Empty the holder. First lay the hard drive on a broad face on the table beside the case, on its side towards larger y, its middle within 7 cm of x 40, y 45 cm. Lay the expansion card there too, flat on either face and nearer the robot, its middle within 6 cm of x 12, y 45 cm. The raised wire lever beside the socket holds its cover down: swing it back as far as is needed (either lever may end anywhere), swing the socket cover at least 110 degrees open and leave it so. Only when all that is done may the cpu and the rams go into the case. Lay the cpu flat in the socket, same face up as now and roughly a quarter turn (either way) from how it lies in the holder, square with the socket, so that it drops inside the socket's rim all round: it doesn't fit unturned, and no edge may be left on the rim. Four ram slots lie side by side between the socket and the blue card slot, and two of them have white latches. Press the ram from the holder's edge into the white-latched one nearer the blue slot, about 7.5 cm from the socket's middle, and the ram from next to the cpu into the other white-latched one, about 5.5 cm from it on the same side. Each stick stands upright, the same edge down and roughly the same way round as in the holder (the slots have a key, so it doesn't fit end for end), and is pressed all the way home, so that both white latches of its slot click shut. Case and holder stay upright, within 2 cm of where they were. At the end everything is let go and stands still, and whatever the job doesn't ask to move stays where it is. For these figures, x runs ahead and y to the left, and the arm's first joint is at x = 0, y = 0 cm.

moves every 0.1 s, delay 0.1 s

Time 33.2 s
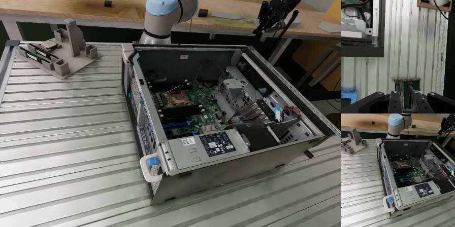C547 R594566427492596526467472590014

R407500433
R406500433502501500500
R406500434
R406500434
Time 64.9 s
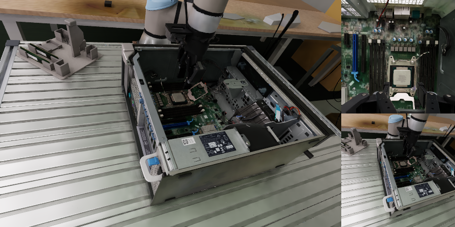C547 R529586371502600501467500595050

R443424515500510500466
R423445520500514500490
R408466524500516500477
R399481526500518500492
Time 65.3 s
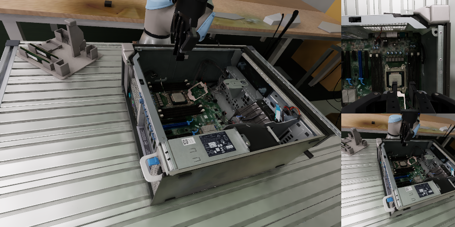C547 R515568374502600501476500597016

R394490527500519500500
R392495528500519501500
R392499529500519500500
R391500529500519500500
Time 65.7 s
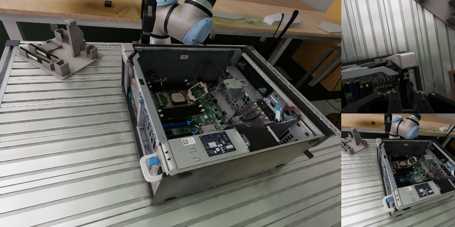C547 R489566379501600500491500600016

R391501529500519500500
R390500528500520500500
R389500528500520501500
R389500528500520501500
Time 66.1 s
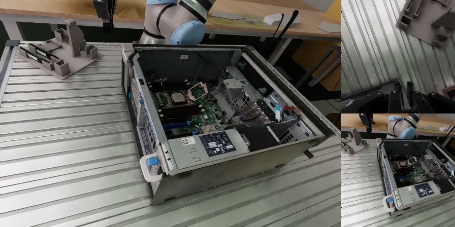C547 R463566385502600500508500600016

R389500528500519501500
R389500529500519501500
R389505528500519500500
R390510528501519500500
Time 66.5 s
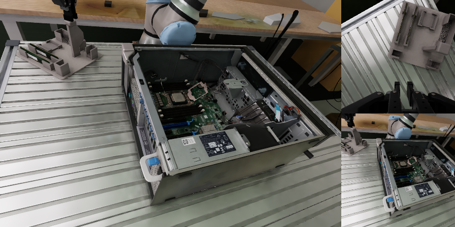C547 R436566390501600500524500597016

R397529526501518500500
R405545524501517500500
R425565520500513500500
R443580515500510500500
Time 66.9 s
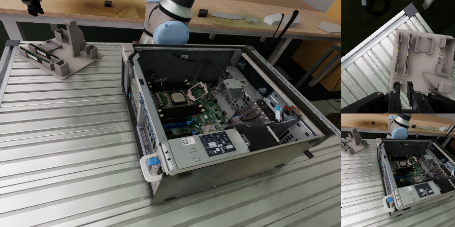C547 R411573395501600500538499593016

R463579511500507500500
R480574507500504500500
R490554504
R496535502
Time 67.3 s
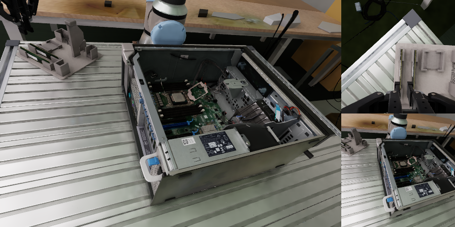C547 R402592398501600500542500591016

R499519501
R500510501
R500505501
R501502501
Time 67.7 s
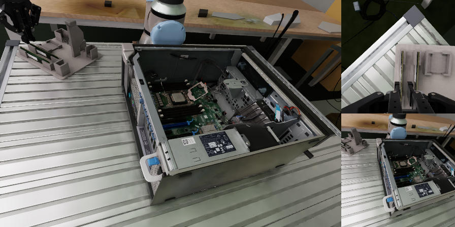C547 R402596398501600500543500590016

hold
hold
hold
hold
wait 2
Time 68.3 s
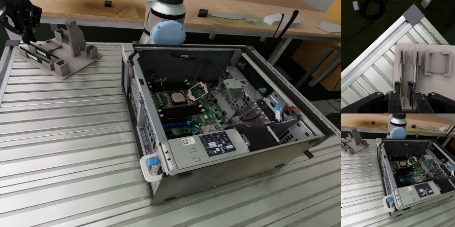C547 R402597398501600500543499590016

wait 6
R500513499
R500526498
R501539498
R502548498
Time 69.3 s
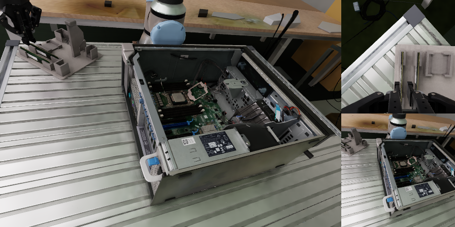C547 R402599398500600500543500590016

R502542499
R502535499
R502525500
R502517500
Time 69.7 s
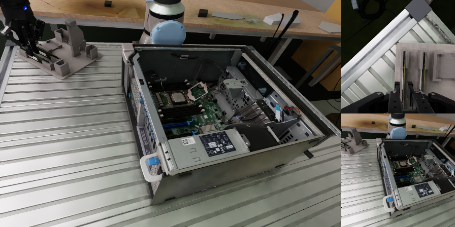C547 R402609397500600500543500590016

R502511500
R502507500
R502504500500501500484
R502503500500501500484
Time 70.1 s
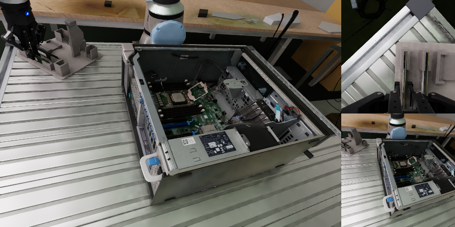C547 R402611397500600500543500590016

R502502500500501500484
R502501500
R501501500500500500493
hold
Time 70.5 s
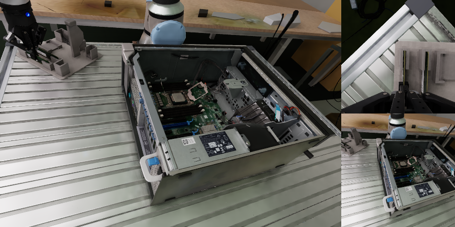C547 R402611397500600500544500590002

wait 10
R501491500
R501481500
R501460500
R499441499
R499421499
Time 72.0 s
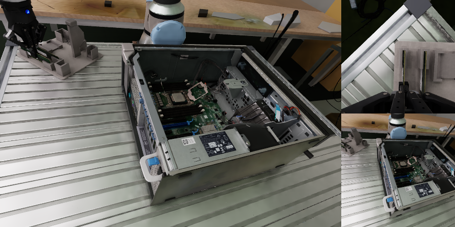C547 R403606398501600500544499590002

R499406499
R507397497500498500498
R515393494
R535401487500494500498
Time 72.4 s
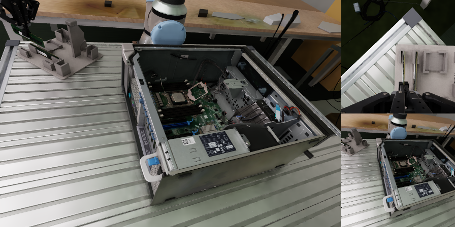C547 R403585397501600500543499590002

R552411481499491500498
R572433474499487500498
R585453469499485500498
R595471465500483500498
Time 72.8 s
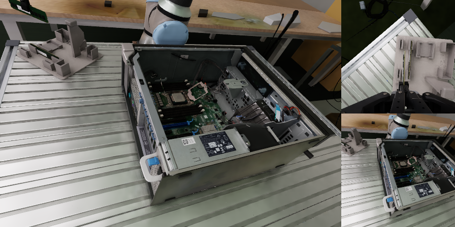C547 R416565392501600500536500593002

R601484464500482500498
R603492463500482500498
R604496463500482500498
R605498463500482500498
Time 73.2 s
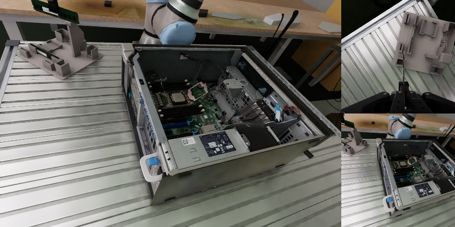C547 R440561384501600500522500598002

R605498463500482500498
R606499463500482500498
R606499464500482500498
R606499464500482500498
